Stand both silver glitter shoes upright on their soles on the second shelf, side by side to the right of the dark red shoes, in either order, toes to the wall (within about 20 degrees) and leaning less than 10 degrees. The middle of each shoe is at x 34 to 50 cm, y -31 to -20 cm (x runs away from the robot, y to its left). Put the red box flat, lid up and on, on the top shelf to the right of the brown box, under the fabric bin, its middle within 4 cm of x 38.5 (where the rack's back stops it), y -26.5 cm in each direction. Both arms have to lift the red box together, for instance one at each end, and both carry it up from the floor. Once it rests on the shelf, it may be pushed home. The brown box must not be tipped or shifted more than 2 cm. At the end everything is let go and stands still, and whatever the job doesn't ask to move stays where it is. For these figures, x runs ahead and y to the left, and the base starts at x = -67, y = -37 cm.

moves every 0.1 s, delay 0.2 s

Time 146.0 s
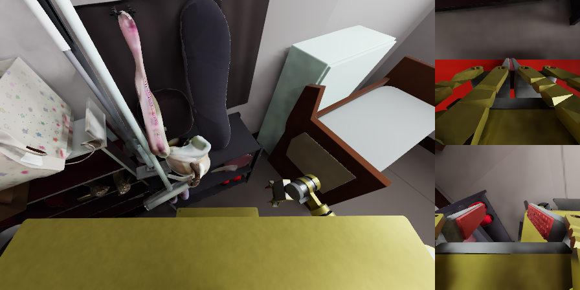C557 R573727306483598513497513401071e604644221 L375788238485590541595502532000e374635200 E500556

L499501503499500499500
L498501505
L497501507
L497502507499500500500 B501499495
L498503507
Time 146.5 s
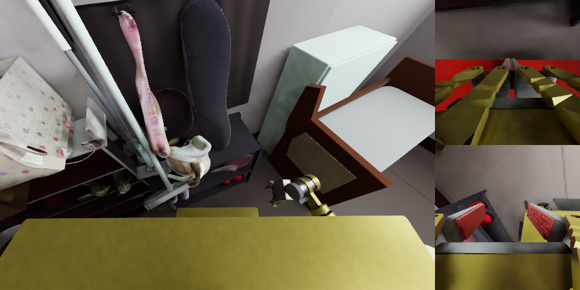C557 R573727306483598513497513401071e604644221 L374788241485591540595501532000e373635201 E500556

L498503506
L499502504
L499502504499500500500
L499502505
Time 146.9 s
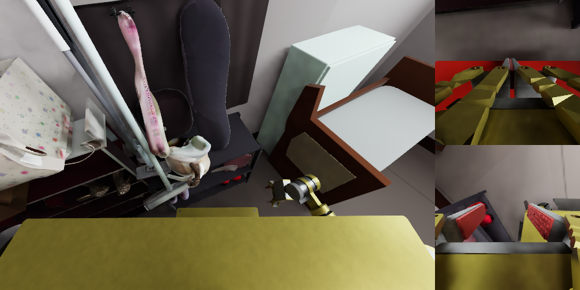C557 R573727306483598513497513401071e604644221 L373789244485591540595501532000e372635203 E500556

L499502505499500499500
L499502504
L499502504499500500500
L499502503
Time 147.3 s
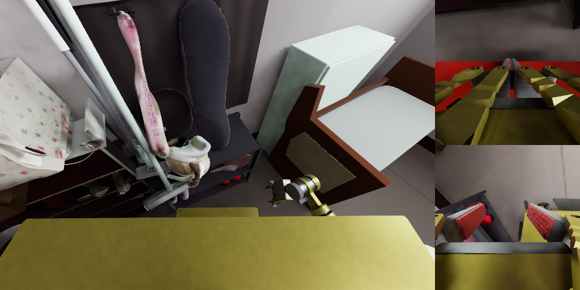C557 R573727306483598513497513401071e604644221 L373790246486592538595501532000e371636204 E500556

L499502503
L500501502
L500501502499500499500
L499502502
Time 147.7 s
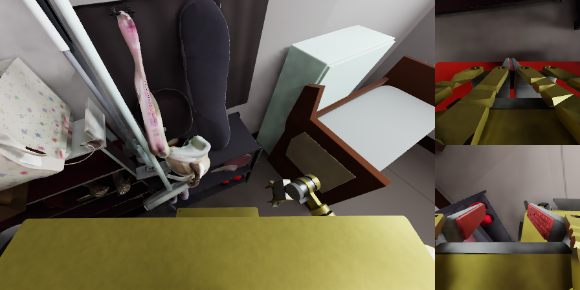C557 R573727306483598513497513401071e604644221 L372791247486592537595501533000e371636206 E500556

L499502502
L500501502
L500501502
L500502501499500500500
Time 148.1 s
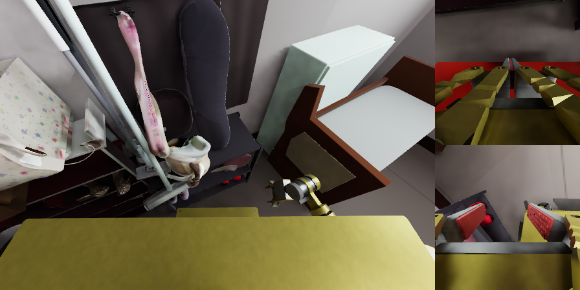C557 R573727306483598513497513401071e604644221 L372791248486592537595501532000e371636206 E500556

L499502501
L499501502
L500501502
L500502502
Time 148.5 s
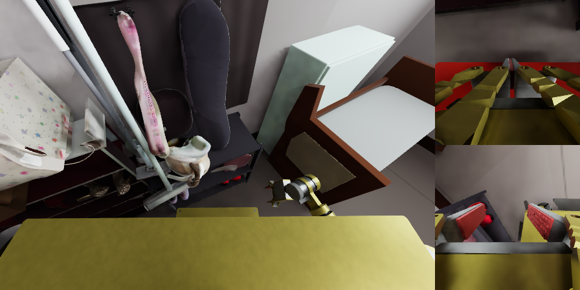C557 R573727306483598513497513401071e604644221 L372792248486592536595501533000e370636208 E500556

L499502502499500500500
L500501502
hold
hold
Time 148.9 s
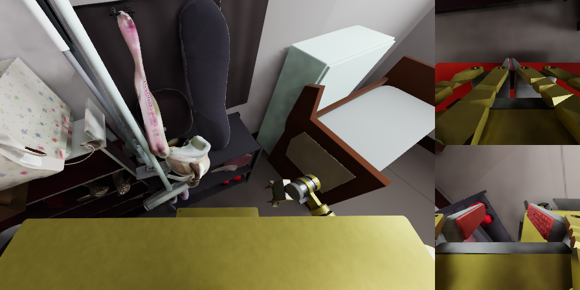C557 R573727306483598513497513401071e604644221 L372792249486593535595502533000e370637208 E500556

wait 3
L499502502499500499500
L498504505498500499500
L497505507497500499500
L498505507497500499500
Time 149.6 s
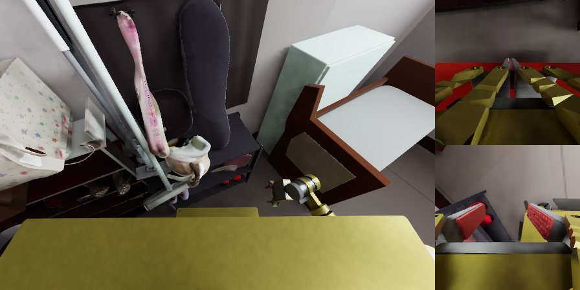C557 R573727306483598513497513401071e604644221 L371793250487593534595501532000e369637211 E500556

L498505507497500499500
L498506507496500499500
L497506508496500499500
L497506508496500498500
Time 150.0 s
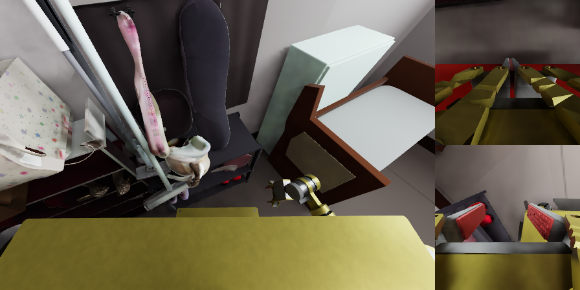C557 R573727306483598513497513401071e604644221 L371796253489596527595501532000e367638219 E500556

L497507506495500499500
L498508505494500499500
L500508504494500499500
L499507502494500499500
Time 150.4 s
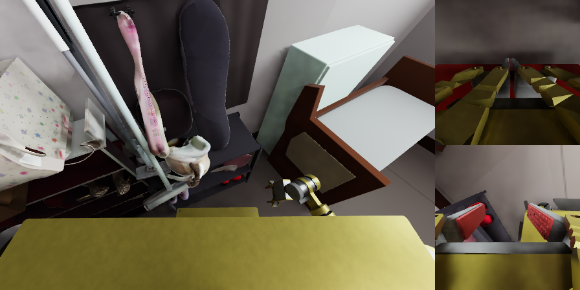C557 R573727306483598513497513401071e604644221 L371799253492598519595501532000e366638228 E500556

L500504501496500499500
L499503501497500500500
L500505498496500500500
L501505500497500500500
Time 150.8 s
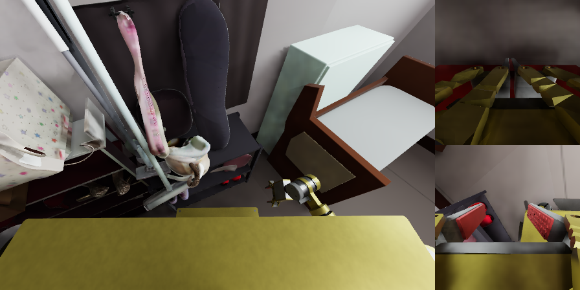C557 R573727306483598513497513401071e604644221 L370801253493599511595503532000e367639238 E500556

L501503500
L501503499498500500500
L501503498
L501503500498500500500
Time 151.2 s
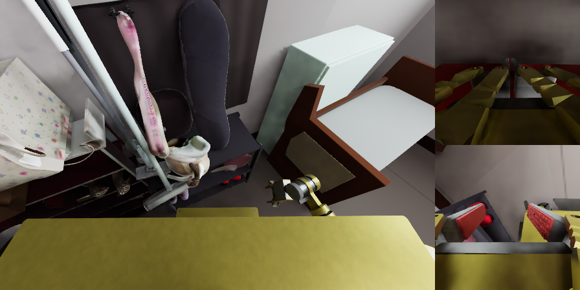C557 R573727306483598513497513401071e604644221 L370802252493599508594504532000e370640243 E500556

L501503498
L500502500499500500500
L501502499
L501502499499500500500
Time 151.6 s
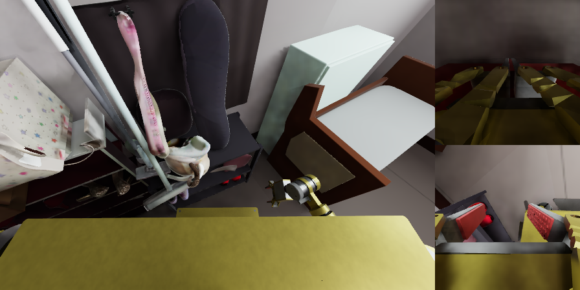C557 R573727306483598513497513401071e604644221 L371803251493600506594505532000e373640246 E500556

L501501498
L501501499499500500500
L499502498e513502510
L501502499498500500500
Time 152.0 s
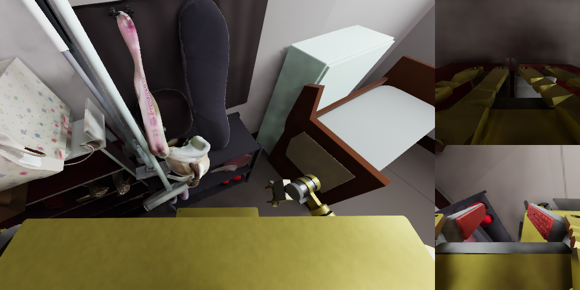C557 R573727306483598513497513401071e604644221 L371804250493600504594505532000e376641249 E500556

L502501499498503500500
L501501501e504501499
L500502499
L501502498
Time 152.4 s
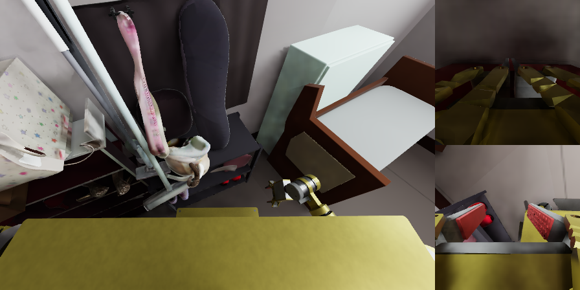C557 R573727306483598513497513401071e604644221 L371804250493600502595506531000e381641251 E500556

L502502498
L501502498499499500500
L501502498
L500501500
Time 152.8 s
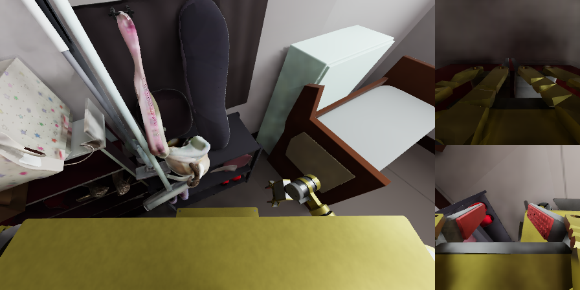C557 R573727306483598513497513401071e604644221 L371805249493600502594506533000e383642251 E500556

hold
hold
hold
hold
